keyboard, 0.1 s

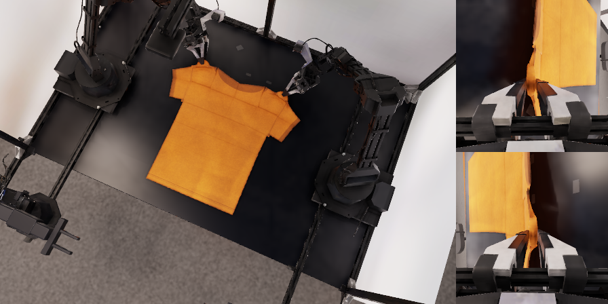R 197 1228 535, -72 61 -33, 31 71 63, 11. L -92 1230 659, 24 61 -75, -24 -71 -66, 12. Camera 1281, 0 97 25, 100 0 0

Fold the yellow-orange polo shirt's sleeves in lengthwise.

R> d3 r5 l1 z39 L> a2 r5 w3 i1 j1 z39
